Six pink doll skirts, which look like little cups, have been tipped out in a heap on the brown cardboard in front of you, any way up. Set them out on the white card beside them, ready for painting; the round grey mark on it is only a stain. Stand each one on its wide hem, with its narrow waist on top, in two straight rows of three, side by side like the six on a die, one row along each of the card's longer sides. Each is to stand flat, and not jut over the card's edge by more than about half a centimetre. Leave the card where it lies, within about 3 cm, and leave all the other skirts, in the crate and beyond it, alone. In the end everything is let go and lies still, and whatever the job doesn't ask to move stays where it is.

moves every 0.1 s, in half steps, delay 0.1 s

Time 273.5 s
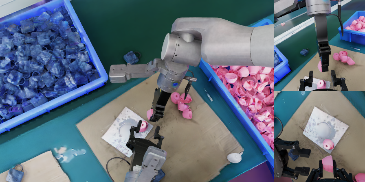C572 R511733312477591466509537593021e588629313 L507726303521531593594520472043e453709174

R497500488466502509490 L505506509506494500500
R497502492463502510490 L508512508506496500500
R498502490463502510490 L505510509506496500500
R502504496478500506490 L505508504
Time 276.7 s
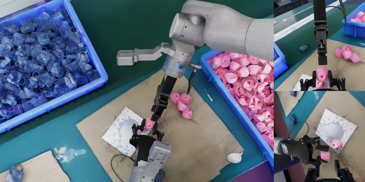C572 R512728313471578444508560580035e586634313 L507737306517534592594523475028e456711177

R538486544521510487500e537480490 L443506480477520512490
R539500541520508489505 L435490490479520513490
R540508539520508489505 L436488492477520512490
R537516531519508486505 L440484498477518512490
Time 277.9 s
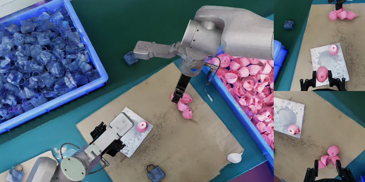C572 R529734329489598485535518592041e596628310 L484737300537577552570514430028e423694198

R503508499510504491500 L482500506488510508490
R499508497512504492500 L484502506487512510490
R502512501518506488500e479486504 L487510499478518510490
R500514496519506486500e469484506 L487508505476520511490
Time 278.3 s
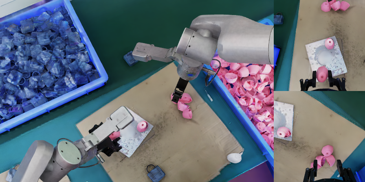C572 R530736331495600495541506591045e595628311 L482738299538585537561507421028e419688207

R503510499520506484500 L489508506477520512490
R498504499512502492500 L492504508488512508490
R497502497 L494500508
hold
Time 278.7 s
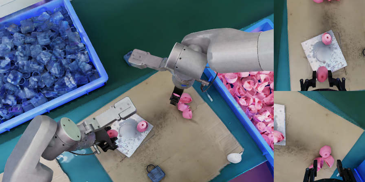C572 R530738331503600506544494590045e590626312 L481739300536590523552500415028e418680218

hold
hold
R500526500495500502500 L501520498501500503490
R502550501492500503500 L501540498502500505490
R506556500493502501500 L502546494
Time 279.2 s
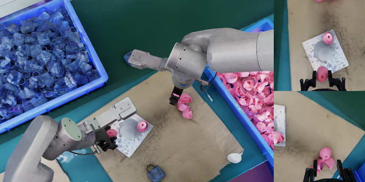C572 R530741331501600504543496590045e590627312 L481741300535591523552502415028e418681218

R503550497 L502536494
R503536499 L499524497
R503528497 L500518500
R502518501501500498493e502520501 L500512500500500500514
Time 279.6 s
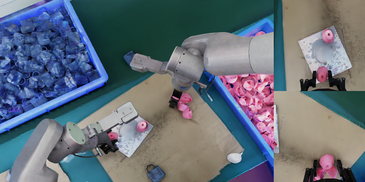C572 R530749331501600502544498590045e588632313 L481747300534591523552502415028e419683217

R501512498500500500493e504518500 L501508498500500500511
R499506497499500502486 L498504499500500500508
R500504500500502500486
R500502500500502500486 L498498499
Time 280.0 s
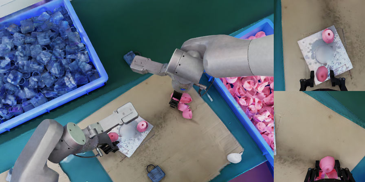C572 R531751331501600502544497590035e588635313 L481748300534591523552502415037e420684217

R500500500500500500486 L498494499
R500496500500500500493 L500478500
R500492500500500500493 L498464499
R500478500500500500493 L496458500504496495500
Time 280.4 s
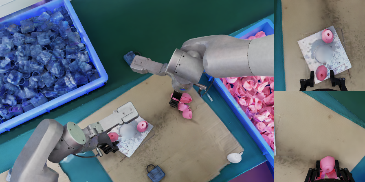C572 R531751331501600502544497590033e588634313 L481746300534591523552502415037e419683217

R497466501 L493460501508494492500
R482450497 L486468498508492491500
R466440492 L484470497509492489500
R447450486 L480474496507494490500e482490466
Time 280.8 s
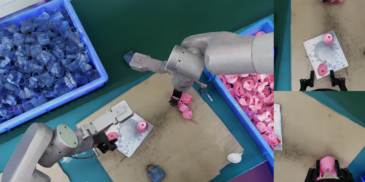C572 R529744330502600502545498589033e589631313 L480738300538588529555503417037e417682213

R434464481501500503490 L480478496506494492500e482488471
R442476478 L480482500507496494500
R439482481 L481480499506496492500
R433486478 L478480495507494490500
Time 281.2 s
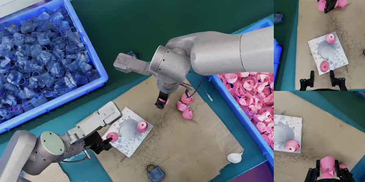C572 R519738325501600501545498589033e582628313 L477734299543584534558504419037e414681207

R450492485 L480486496505494493500
R455496488501500503490 L481486494505494493500
R452498484 L478480495507494490500
R448500480e449496498 L469478496508492491500
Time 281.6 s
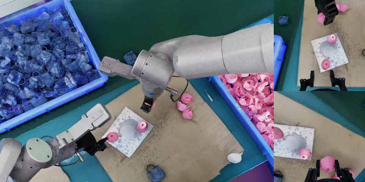C572 R509736322500600502546498589033e574627314 L473730299546580539561503421037e413680201

R453504482e453500498 L467480495508492491500
R462506488 L470482494507494488500
R466508488500502500490 L469484496507492490500
R472508488 L472486495507492490500
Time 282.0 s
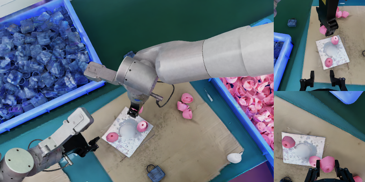C572 R500737319500600502546499589033e566628313 L468726298550573546565503424037e411679193

R476508490 L476486494508494491500
R485504494 L484494496505496493500
R487504495499500502490 L488496497503494493500
R488506497e499516502 L487494499506494492500
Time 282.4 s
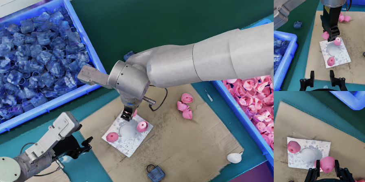C572 R496738317499600502546499589033e562629313 L464724298553568551567502426037e410678188

R490506498e501518503 L486496496504496495500
R493508495497502501490 L488498497505494493500
R493510497 L487494499507494490500
R493510497 L486496496507494490500
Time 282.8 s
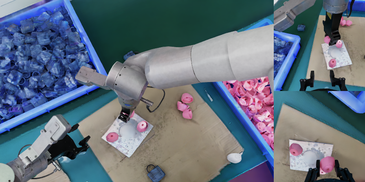C572 R495739317499600501547500588033e562631313 L463722298554564555570502428037e411678185

R493512497499502502490 L484496496507492490500
R496508498 L491500496503494493500
L494504498
hold
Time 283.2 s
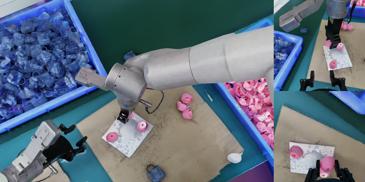C572 R494741316498600501548500588033e561633313 L461721297556557559572500431037e411677180

hold
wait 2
R500514500500500504490
R500530500500500506490
R504536495
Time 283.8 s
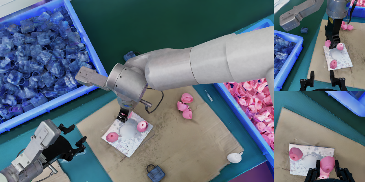C572 R493743317496600501548501588033e562634313 L460722297556557559573500431037e411678180

R504532495e508536501
R503524499e508532501
R502518494
R503510499500500500514
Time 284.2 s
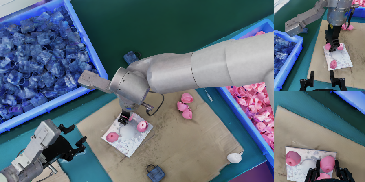C572 R494748316495600501548502588033e563640313 L460722297556557559573500431037e411678180

R500506500500500500510
R501504498500500500507
hold
R501496498
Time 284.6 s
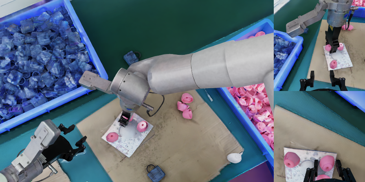C572 R494749316495600501548502588042e563641313 L460722297556557559573500431037e411678180

R501492498
R500476500e514500502
R500464500e518494503
R517456507495494502500
R534450517491486501500
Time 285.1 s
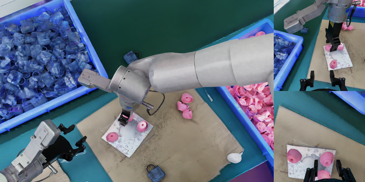C572 R494745316495600500547503588042e567640314 L460722297556557559573500431037e411678180

R551454533493488501500
R560466534493488501500
R552480526494492500500
R552484526494492500500e534468497
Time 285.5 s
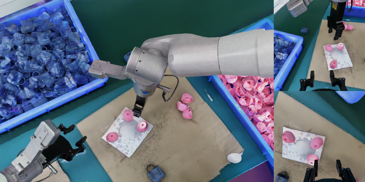C572 R504737321495600494538508592042e577636314 L460722297556557559573500431037e411678180

R558484527493490501500e535462495
R554484532498492499500
R555488530496492498500
R563492526492486499500
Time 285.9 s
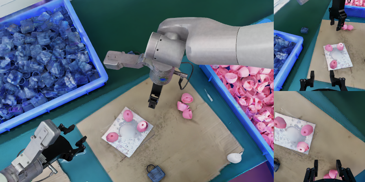C572 R514735326495599489531512594042e583631313 L460722297556557559573500431037e411678180

R549494523494492500500e511466494
R543496522496494500495e502460494
R547494528496488500495
R550496530494486500500
